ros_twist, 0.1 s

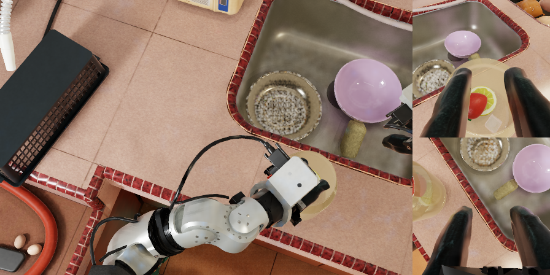R 340 -297 174, 39 30 -87, 59 -81 -1, 32. L 276 -155 153, 56 -69 -45, -77 -63 1, 28. Camera 76 5 922, 32 1 -95, 2 -100 0

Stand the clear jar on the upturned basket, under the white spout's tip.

right_twist: {linear: {x: 0.000, y: 0.000, z: 0.000}, angular: {x: 0.00, y: 0.00, z: 0.00}}
right_gripper: {position: 0.032}
left_twist: {linear: {x: -0.015, y: -0.043, z: -0.006}, angular: {x: -0.06, y: 0.07, z: -0.10}}
left_gripper: {position: 0.028}
